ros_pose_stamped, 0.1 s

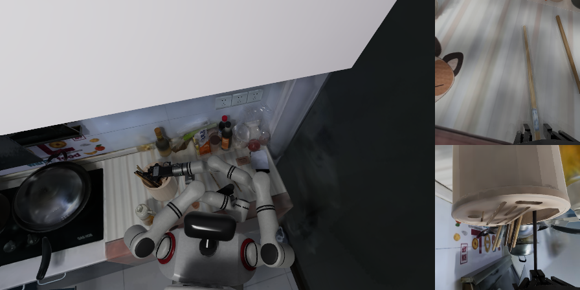R 294 317 288, -14 97 -21, -99 -14 3, 4. L 278 -83 15, 33 12 -94, 55 -83 9, 25. Camera -86 -19 1251, 51 2 -86, 8 -100 2
right_pose: {position: {x: 0.2935, y: 0.3170, z: 0.2878}, orientation: {x: -0.579, y: 0.518, z: 0.482, w: 0.404}}
right_gripper: {position: 0.0035}
left_pose: {position: {x: 0.2775, y: -0.0835, z: 0.0154}, orientation: {x: -0.940, y: -0.290, z: -0.179, w: 0.009}}
left_gripper: {position: 0.0251}

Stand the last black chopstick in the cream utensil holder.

right_pose: {position: {x: 0.2934, y: 0.3171, z: 0.2879}, orientation: {x: -0.580, y: 0.518, z: 0.482, w: 0.404}}
right_gripper: {position: 0.0000}
left_gripper: {position: 0.0264}
